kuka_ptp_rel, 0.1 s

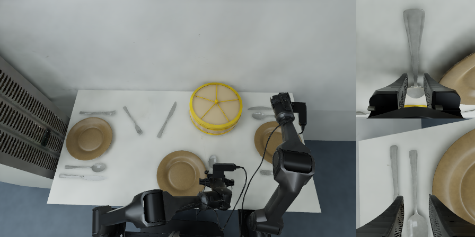R joints -8 118 -93 -28 55 102, 459 -456 123, 25 -43 -87, -95 5 -30, 25. L joints -78 131 -95 37 57 -100, 189 -144 20, 50 -1 -86, 2 100 0, 26. Camera 12 -1 990, 43 2 -90, 1 -100 -2

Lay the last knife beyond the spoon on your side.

R: GRIP(25.2)
L: PTP_REL {A1 -0.01, A2 -0.18, A3 -0.29, A4 -0.17, A5 0.39, A6 0.31}
L: GRIP(26.0)
